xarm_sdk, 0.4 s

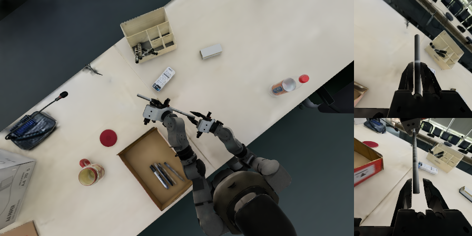R 349 -54 114, 89 35 -30, 43 -85 29, 22. L 499 44 160, 83 10 -55, 39 -82 43, 12. Camera 345 27 901, 4 -3 -100, -62 -79 0
right.set_servo_cartesian([348.8, -53.6, 113.7, 136.7, -65.2, 67.4])
right.set_gripper_position(223)
left.set_servo_cartesian([498.9, 44.1, 160.4, 142.2, -45.4, 54.2])
left.set_gripper_position(122)

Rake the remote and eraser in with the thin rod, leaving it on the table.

right.set_servo_cartesian([348.5, -52.5, 113.6, 136.9, -65.2, 67.6])
right.set_gripper_position(0)
left.set_servo_cartesian([499.3, 44.2, 160.6, 141.8, -45.4, 54.4])
left.set_gripper_position(525)
